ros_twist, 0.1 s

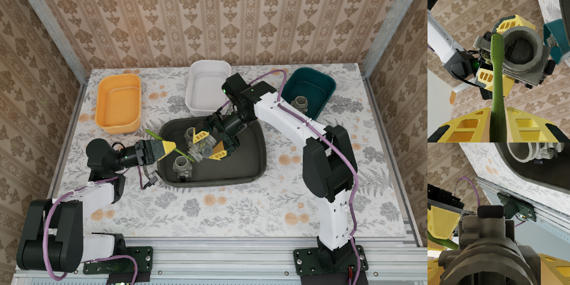R 270 47 201, -40 78 -48, -36 -61 -70, 59. L 260 134 229, 25 -97 4, 47 8 -88, 12. Camera -154 -19 956, 50 4 -86, 1 -100 -5

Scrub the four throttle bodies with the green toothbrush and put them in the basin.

right_twist: {linear: {x: 0.000, y: 0.000, z: 0.000}, angular: {x: 0.00, y: 0.00, z: 0.00}}
right_gripper: {position: 0.018}
left_twist: {linear: {x: 0.048, y: 0.020, z: -0.082}, angular: {x: 0.00, y: 0.29, z: 0.09}}
left_gripper: {position: 0.000}
